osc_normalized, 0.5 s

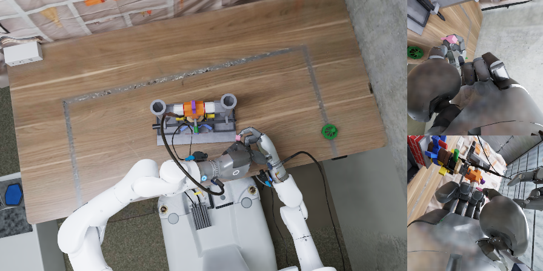R 440 -129 239, 35 92 20, -93 32 15, 0, tips -37 -156 230, -41 -164 232, -11 -127 172, 11 -127 167, 23 -134 139. L 401 -113 291, 72 -29 -63, -20 -96 20, 33, tips -73 143 220, -73 187 221, -32 148 127, -13 151 125, 2 166 111. Camera 290 20 1384, 16 -3 -99, -21 -98 0

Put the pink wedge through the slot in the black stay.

[0.000, 0.000, 0.000, 0.000, 0.000, 0.000, 1.00, 0.000, 0.000, 0.000, 0.000, 0.000, 0.000, 0.000, 0.000, 0.000, 0.000, 0.000, 0.000, 0.000, 0.000, 0.000, 0.006, 0.004, 0.002, 0.018, -0.009, -0.010, 0.27, 0.000, 0.000, 0.000, 0.000, 0.000, 0.000, 0.000, 0.000, 0.000, 0.000, 0.000, 0.000, 0.000, 0.000, 0.000]
